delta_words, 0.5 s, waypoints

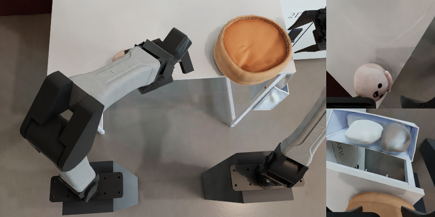R 407 735 462, -35 93 12, 22 20 -95, 74. L -95 719 348, -26 84 47, 33 53 -78, 74. Camera 789, 0 95 31, 100 0 0

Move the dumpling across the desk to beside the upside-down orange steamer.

R right 0 close 1 L right 7 up 16 away 1 tipaway 2 tipright 2 close 1
